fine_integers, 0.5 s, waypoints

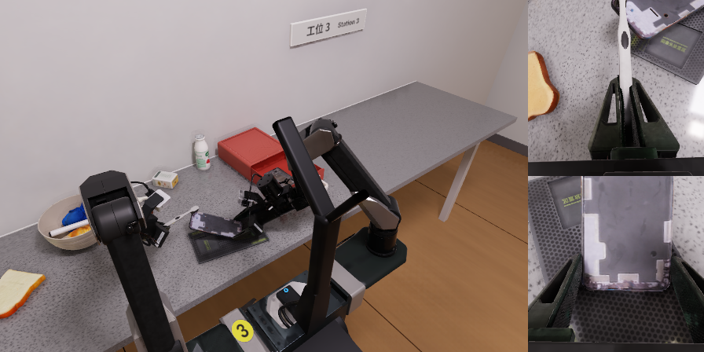R 279 -10 23, 47 68 -56, 82 -57 0, 73. L 319 192 112, 38 -66 -65, -92 -33 -20, 10. Camera -393 373 800, 65 -47 -60, -59 -81 0
27908,-978,2261,-21614,-11312,-11523,7339,31888,19188,11198,20489,-15871,11122,1010

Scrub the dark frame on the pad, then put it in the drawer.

24020,-5684,3031,-24479,-12744,-7742,3295,26380,13794,12343,20400,-15218,9767,0
